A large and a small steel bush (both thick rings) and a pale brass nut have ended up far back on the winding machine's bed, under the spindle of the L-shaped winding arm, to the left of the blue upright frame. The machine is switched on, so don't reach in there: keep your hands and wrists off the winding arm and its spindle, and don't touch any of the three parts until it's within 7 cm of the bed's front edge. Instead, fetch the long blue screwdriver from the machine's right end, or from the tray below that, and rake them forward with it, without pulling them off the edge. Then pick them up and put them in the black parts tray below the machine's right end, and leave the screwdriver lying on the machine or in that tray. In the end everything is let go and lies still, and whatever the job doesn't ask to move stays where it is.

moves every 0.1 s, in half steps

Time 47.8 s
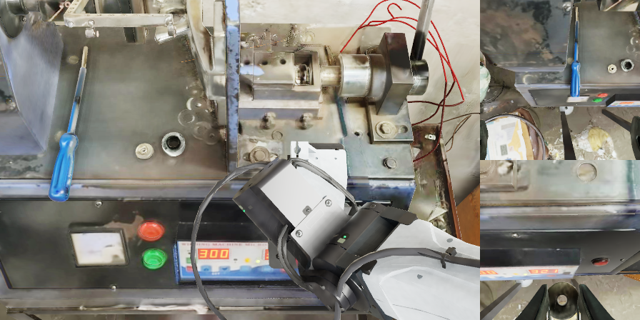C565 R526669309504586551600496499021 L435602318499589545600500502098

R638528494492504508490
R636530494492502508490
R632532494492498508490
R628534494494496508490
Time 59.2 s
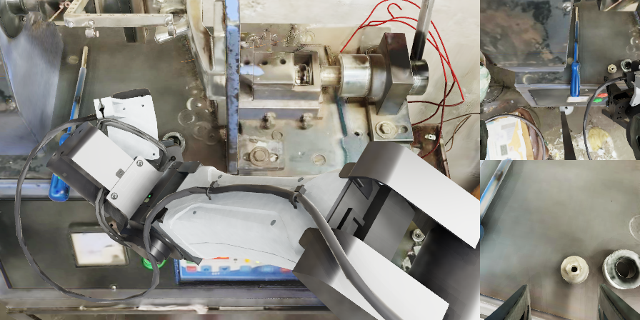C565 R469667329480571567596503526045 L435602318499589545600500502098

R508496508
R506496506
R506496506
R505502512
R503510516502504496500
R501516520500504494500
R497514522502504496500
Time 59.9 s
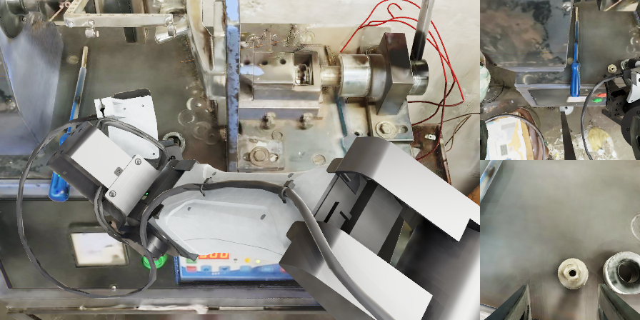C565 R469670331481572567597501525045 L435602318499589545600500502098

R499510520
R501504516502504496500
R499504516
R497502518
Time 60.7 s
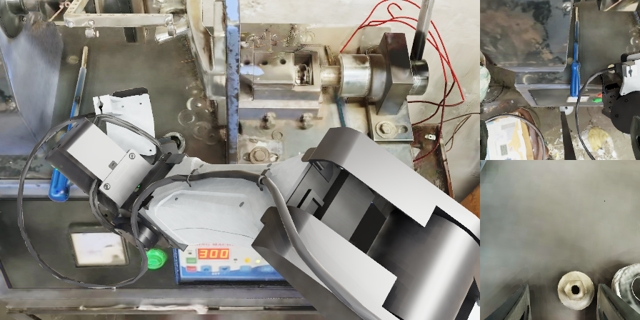C565 R468674334484573567597500524045 L435602318499589545600500502098

R500494510
R504496508
R504496506
R504496506
R506496506
R504496506
R504496506
R504496506
R506496508
R504496506
R504496506
R504496506
R504498504
R504498504
R504498504
R504498504
R504498504
R504498504
R504498504
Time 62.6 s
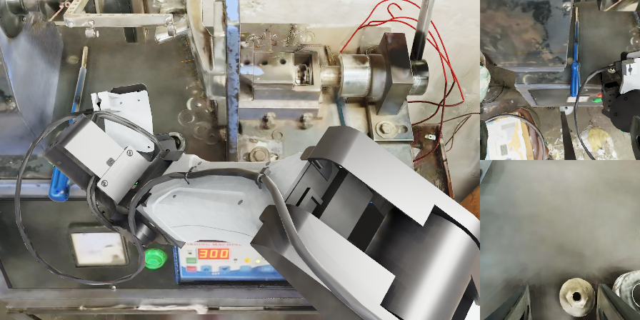C565 R468673334484572568597500523045 L435602318499589545600500502098

R504500502
hold
hold
hold
R502500500500500500460
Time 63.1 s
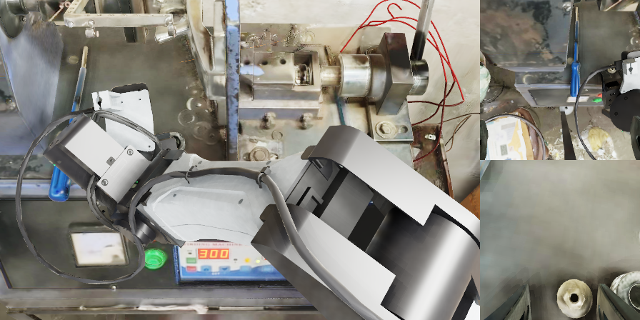C565 R468673335485572568597499523035 L435602318499589545600500502098

R502500500500500500460
R500502500500500500475
R500502500500500500482
R500500500500500500482
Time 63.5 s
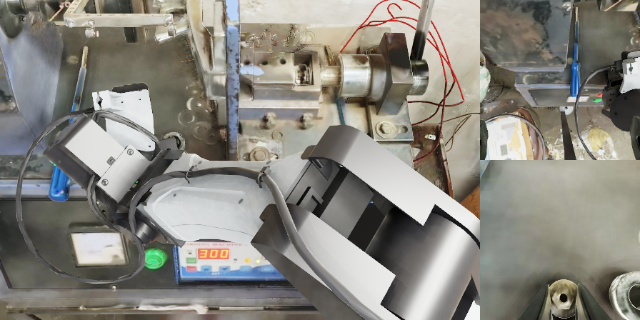C565 R468673335485572568597499523019 L435602318499589545600500502098

R500500500500500500482
R499488486
R499472474
R504448446498498498490
R510424421496498498490
R533420392488498501490
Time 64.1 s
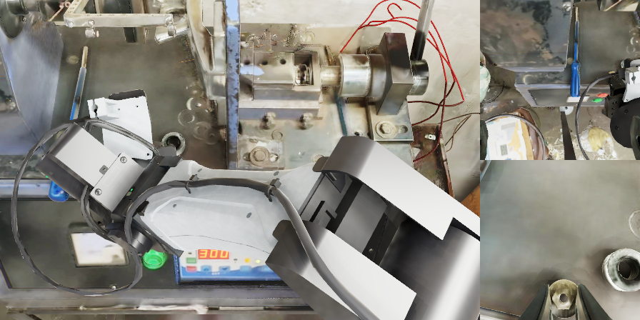C565 R469668328486573566597497523019 L435602318499589545600500502098

R561428377480498499490
R605464385474504497490
R629494394468506493490
R651520423470510495490
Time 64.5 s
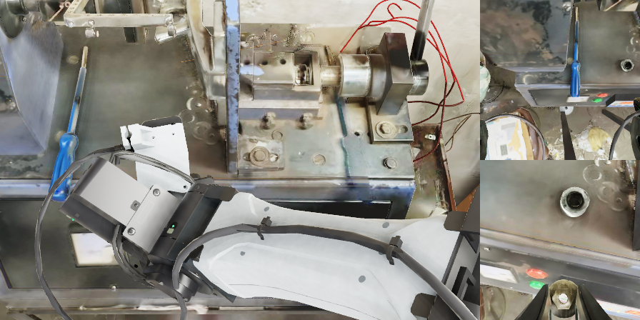C565 R484661313489580559597497523019 L435602318499589545600500502098

R658528447476514499490
R667532474482518503490
R663530485486518507490
R652526489490516508490
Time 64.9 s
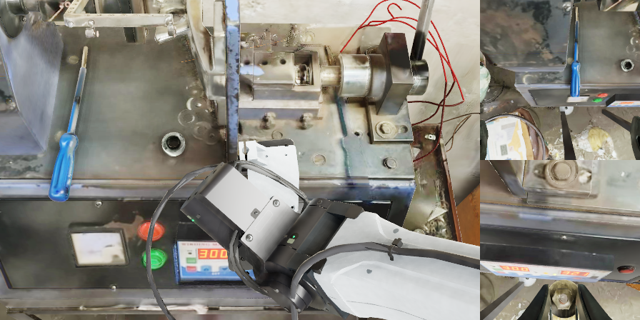C565 R514667309499586552600496509019 L435602318499589545600500502098

R644526494492512510490
R640526494492510508490
R640530496492506508490
R636530494492502506490
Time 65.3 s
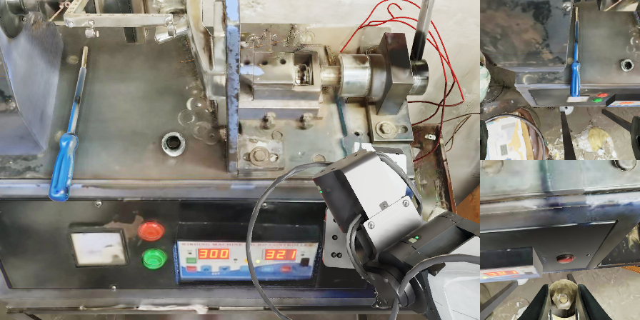C565 R542672309506588547600497492019 L435602318499589545600500502098

R634532496494500506490
R622538499496496506490
R614544505500492506490
R593562514504488506490
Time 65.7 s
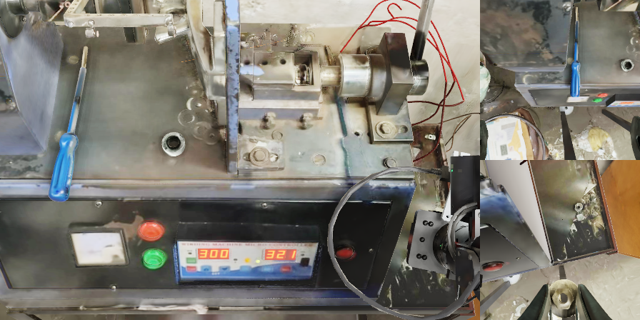C565 R568679307512591540598497478019 L435602318499589545600500502098

R579574524510486506490
R556590538518484503490
R546594554528486501490
R531606571538488496490
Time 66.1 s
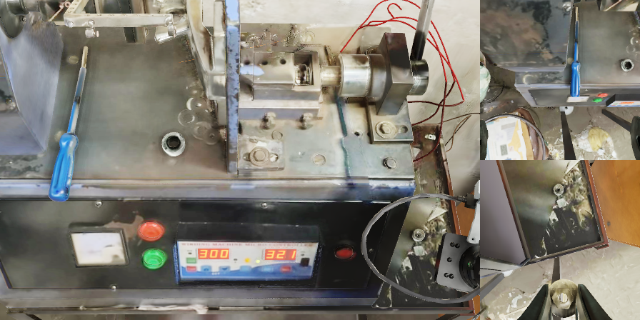C565 R579700304509594533597499477019 L435602318499589545600500502098

R528612585546492494490
R522614599552494490490
R529608617559498487490
R532598623563498485490
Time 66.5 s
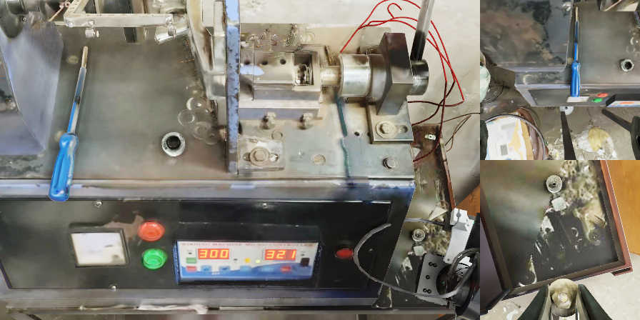C565 R582728309511591540597499477019 L435602318499589545600500502098

R527594611559500487490
R518580587550500492490
R513572571540500494490
R506552554532500497490
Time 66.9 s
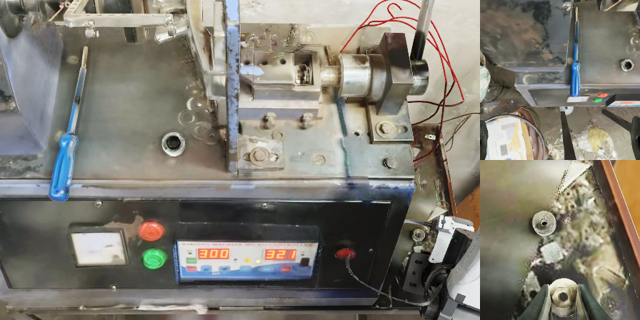C565 R586747320517581556597497475019 L435602318499589545600500502098

R502542540526498499490
R495524524518498501490
R493512516514496503490
R491496512510496504490
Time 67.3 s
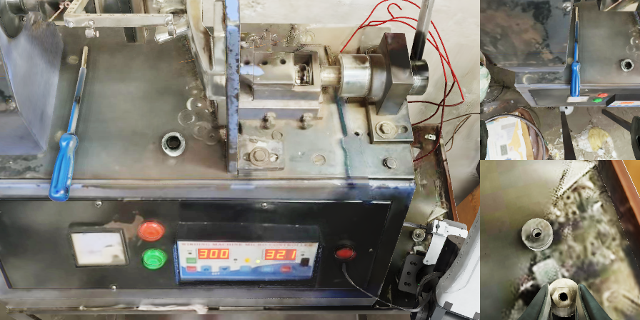C565 R587754323519577561597497475019 L435602318499589545600500502098

R491490512510496504490
R488490507506496506490
R488490505506496506490
R486490503506496506490
R486490505506496506490
R486490503506496506490
R486490503506496506490
R486490505506496506490
R486490503506496506490
R486490503506496506490
R486490505506496506490
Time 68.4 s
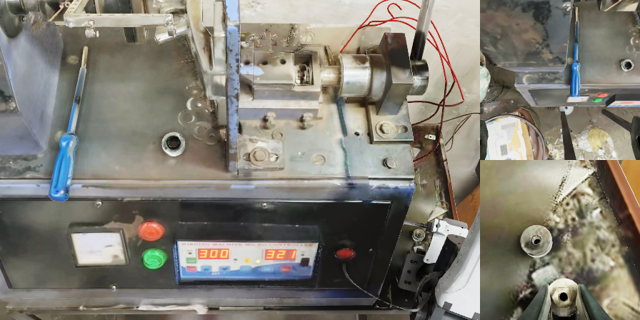C565 R587754324519576562597497474019 L435602318499589545600500502098

R486490505504496506490
R486490505504496506490
R486490505504496506490
R486490505504496506490
R486490505504496506490
R488490503504496504490
R492490502504496504490
R496492504
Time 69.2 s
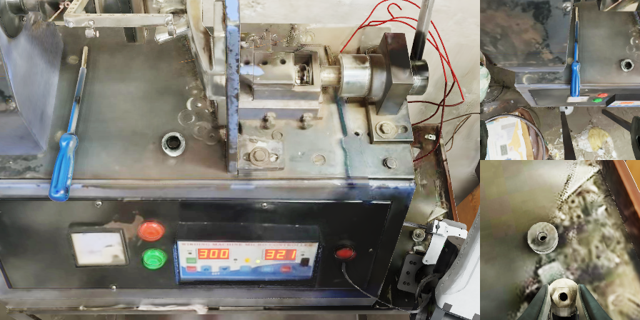C565 R586754324517576563597499475019 L435602318499589545600500502098

R496492506
R498492506
R498492506
R498492504
R498492504
R500494504502500500528
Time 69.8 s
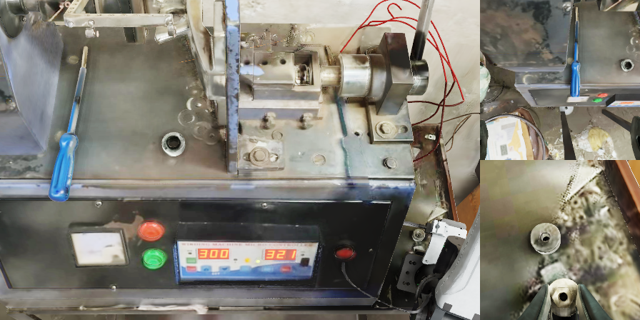C565 R586754324516576563597500476021 L435602318499589545600500502098

R498494504502500500528
R500494504502500500523
R500494504
R500494504
R500494504
R500474500
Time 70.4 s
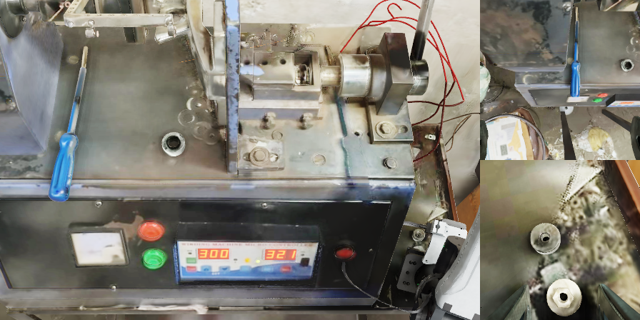C565 R586753324516576563597500475045 L435602318499589545600500502098

R500456494498500500500
R495412488494498502500
R500376496494498500500
R498348496494496500500
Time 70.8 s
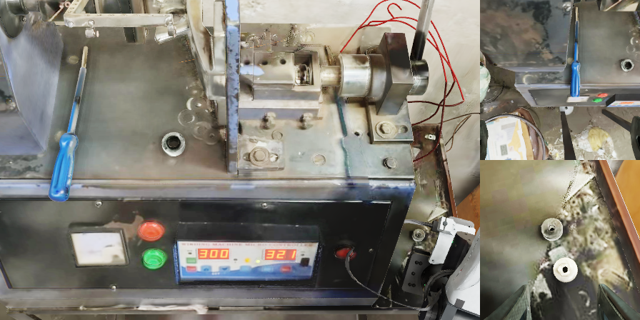C565 R585740320515579559597500475045 L435602318499589545600500502098

R493344488490494500500
R487346473484492503500
R482350463480490503500
R478356455476488505500
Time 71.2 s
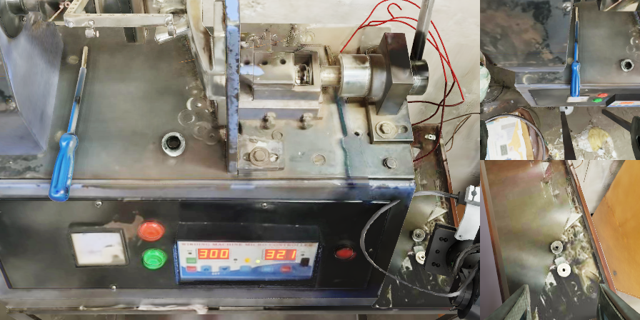C565 R584710320514579560597500477045 L435602318499589545600500502098

R472364445472488505500
R455384436466488508500
R438404421458486510500
R414432416454486512500
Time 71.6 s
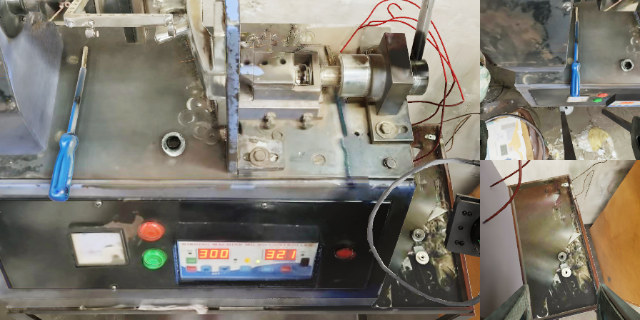C565 R580683319511578561599499483045 L435602318499589545600500502098

R402448412454488512500
R386462421460490508500
R381468431466492506500
R372474448476496501500
